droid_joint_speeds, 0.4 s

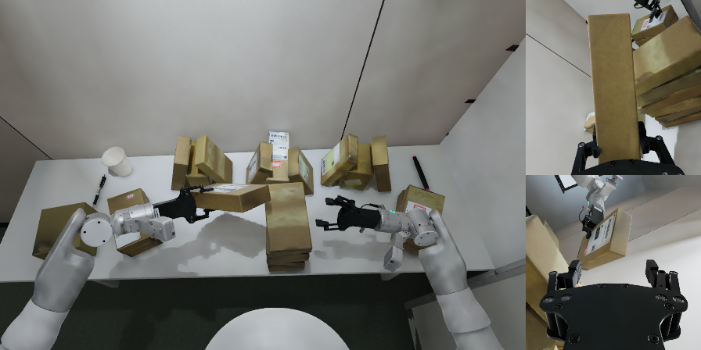R joints 27 53 -25 -93 31 -57 48, 395 -124 335, 4 97 23, 35 -23 91, 70. L joints -41 82 31 -111 -46 -5 -49, 427 173 344, 41 -86 -30, -76 -14 -63, 43. Camera 105 -3 1030, 50 5 -87, 2 -100 -4

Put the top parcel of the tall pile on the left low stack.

[0.00, -0.01, 0.01, 0.00, 0.00, 0.00, 0.01, 0.01, 0.25, 0.39, 0.12, 0.07, -0.66, -0.02, 0.11, 1.00]
